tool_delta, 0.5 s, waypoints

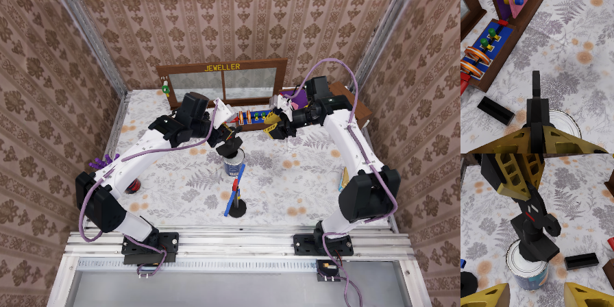R 94 663 487, -86 49 11, 14 1 99, 33. L -37 689 493, 64 66 40, 52 1 -85, 6. Camera 947, -3 86 50, 100 4 0

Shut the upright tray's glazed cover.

R500500500500500500501 L507516495460502533494
